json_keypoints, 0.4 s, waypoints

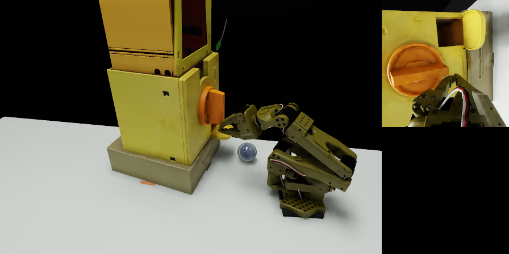R 152 -84 142, 79 -45 -41, -36 20 -91, 0. Camera 141 453 446, 13 -86 -50, -99 -12 -5
{"arm": {"points": [57.6, -29.2, 191.8, 156.0, -85.5, 151.2, 148.7, -81.6, 133.0]}}

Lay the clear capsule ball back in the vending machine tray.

{"arm": {"points": [53.4, -35.5, 197.0, 136.1, -81.7, 120.8, 104.0, -84.7, 98.0]}}
